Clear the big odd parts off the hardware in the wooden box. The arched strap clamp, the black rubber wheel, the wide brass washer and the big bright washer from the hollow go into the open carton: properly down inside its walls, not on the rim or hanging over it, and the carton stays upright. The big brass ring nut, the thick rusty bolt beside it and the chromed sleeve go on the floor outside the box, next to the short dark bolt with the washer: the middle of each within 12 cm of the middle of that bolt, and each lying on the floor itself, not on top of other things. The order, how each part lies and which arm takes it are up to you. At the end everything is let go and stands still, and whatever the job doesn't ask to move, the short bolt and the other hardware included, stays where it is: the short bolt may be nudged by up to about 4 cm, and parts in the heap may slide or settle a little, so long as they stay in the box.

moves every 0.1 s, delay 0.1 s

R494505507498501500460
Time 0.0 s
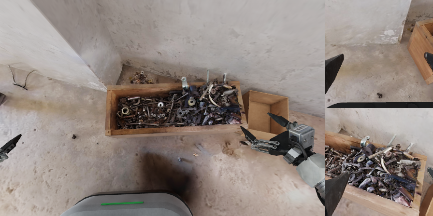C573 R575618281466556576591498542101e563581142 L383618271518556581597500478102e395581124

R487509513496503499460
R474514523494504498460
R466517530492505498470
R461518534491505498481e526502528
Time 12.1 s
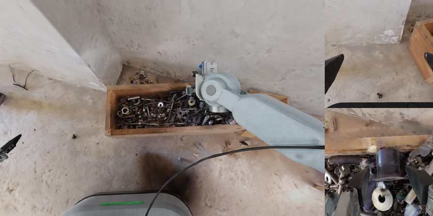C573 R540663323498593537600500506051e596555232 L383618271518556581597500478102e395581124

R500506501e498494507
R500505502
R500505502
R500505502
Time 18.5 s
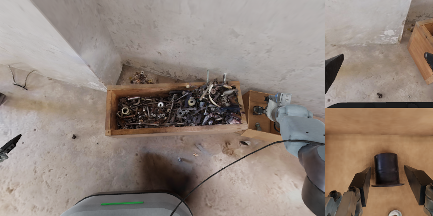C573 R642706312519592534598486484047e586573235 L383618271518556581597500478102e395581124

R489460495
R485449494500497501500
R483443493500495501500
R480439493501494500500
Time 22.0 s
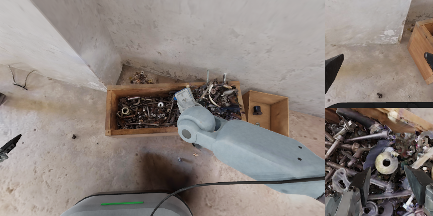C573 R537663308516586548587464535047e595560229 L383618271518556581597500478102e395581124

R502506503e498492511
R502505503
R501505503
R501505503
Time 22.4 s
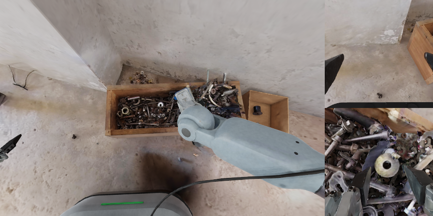C573 R537665309516586548587464535047e595558232 L383618271518556581597500478102e395581124

R502504503e498494508
R501504502e498492510
R501503502
R501503501
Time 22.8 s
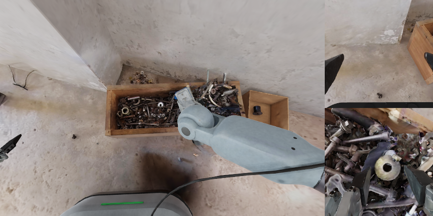C573 R537667310516586548587464535047e594557234 L383618271518556581597500478102e395581124

R500500500
R500500500
hold
hold
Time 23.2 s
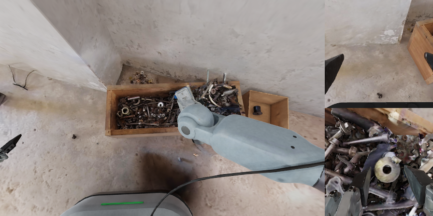C573 R537667311516586548587465535047e594557235 L383618271518556581597500478102e395581124

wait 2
R500500500500500500493
R500500500500500500493
R500500500500500500486
R500500500500500500486
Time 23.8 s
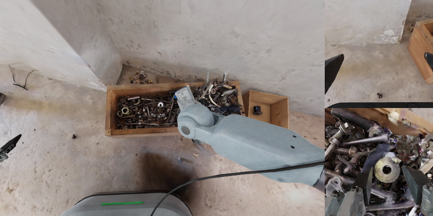C573 R537667311516586548587464535041e594557235 L383618271518556581597500478102e395581124

R500500500500500500486
R500500500500500500486
R500500500500500500486
R500500500500500500486
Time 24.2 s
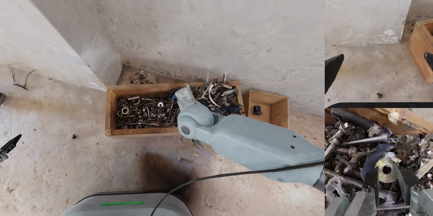C573 R537667311516586548587464535022e594557235 L383618271518556581597500478102e395581124

R500500500500500500489
R500500500500500500491
R500500500500500500493
R500500500500500500495
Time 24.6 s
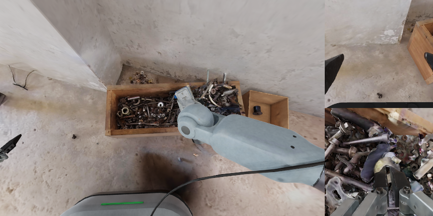C573 R537667311516586548587464535004e594557235 L383618271518556581597500478102e395581124

hold
hold
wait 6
R501499499499502499520
R501499499498504498520
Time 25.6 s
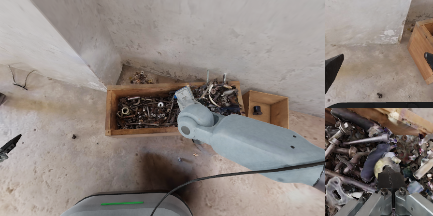C573 R538667311517587547587464535001e593557236 L383618271518556581597500478102e395581124

R501496501496507497517
R502496501493510496505e487500524
R503494503493512495500e484497529
R504493504494512494500
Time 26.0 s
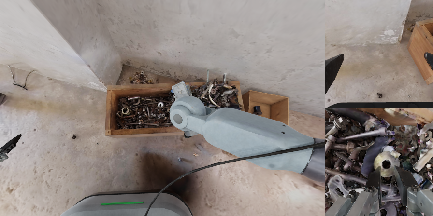C573 R538666309526589537589463527019e590558241 L383618271518556581597500478102e395581124

R503495504496508496500
R502496504497505497500
R503497503498504498500e492486517
R500498503e493482518
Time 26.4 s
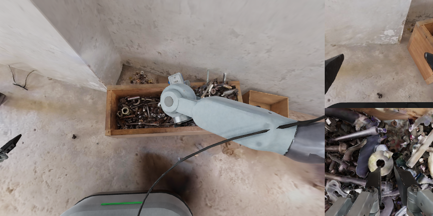C573 R539665309534590527589460520019e585558248 L383618271518556581597500478102e395581124

R503498502
hold
hold
hold
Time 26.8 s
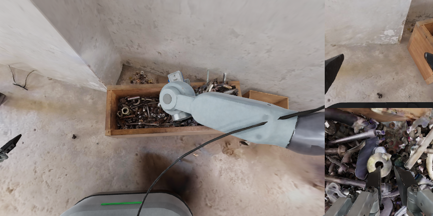C573 R540664310535590527589459519019e584554252 L383618271518556581597500478102e395581124

hold
R501502501499501500500
R501504502
R502504503
R502503502e495487511
R502503500e494484513
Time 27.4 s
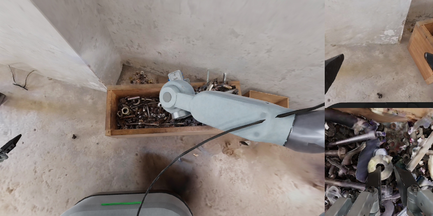C573 R539666310535590526590460518019e583554253 L383618271518556581597500478102e395581124

R504500503
R503501502
R501502501
R501502501e495491508
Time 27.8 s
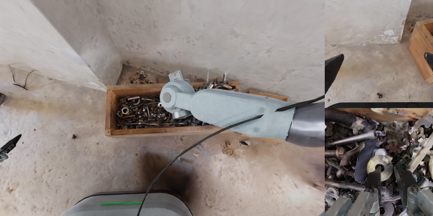C573 R540666311535590526590459518019e581550256 L383618271518556581597500478102e395581124

R502503501e494489510
R503501502
R502501501
hold
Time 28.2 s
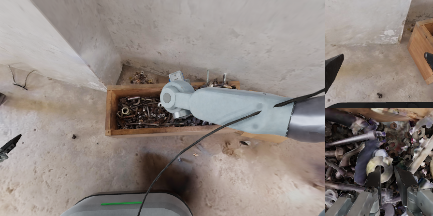C573 R540667311535590526589459519019e580547258 L383618271518556581597500478102e395581124

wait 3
R500500500500500499494
R500500500500500499494
R500500500500500500490
R501500500500500500491
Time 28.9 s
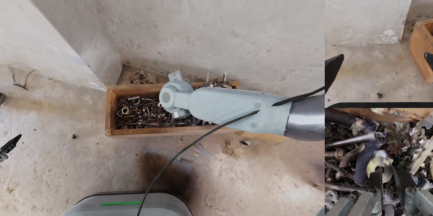C573 R540667311536590526589459519016e580547259 L383618271518556581597500478102e395581124

R500500499500500500492
R500500499500500500492
R500500500500500500495
R500500500500500500495
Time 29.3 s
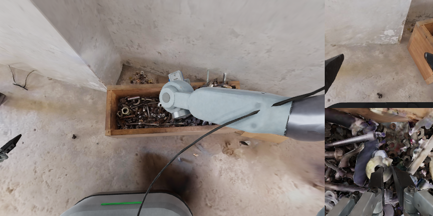C573 R541667311536590526589459518014e580547259 L383618271518556581597500478102e395581124

R500500500500500500504
R500500499
hold
hold
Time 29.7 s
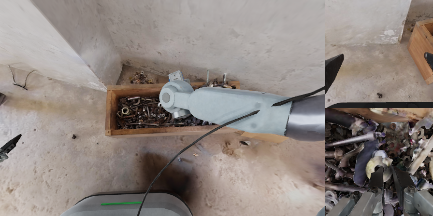C573 R541667311536590526589459518014e580547258 L383618271518556581597500478102e395581124

R500499499
R500498498
R500497495
R501496492
R501495490e502488501
R502494489e502486501
